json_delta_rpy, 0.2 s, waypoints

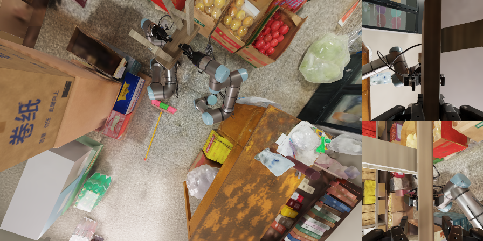R 22 207 796, 1 83 -56, 4 -56 -83, 55. L 26 294 737, -4 -81 59, -4 59 81, 24. Camera -206 97 1644, -13 -18 -97, 64 -77 6

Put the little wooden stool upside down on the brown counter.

{"right": {"position": {"x": 0.4, "y": 3.1, "z": -2.2}, "rotation": {"roll": -0.1, "pitch": 0.1, "yaw": -0.1}}, "left": {"position": {"x": 0.0, "y": 0.0, "z": -0.2}, "grip": 0.00}}
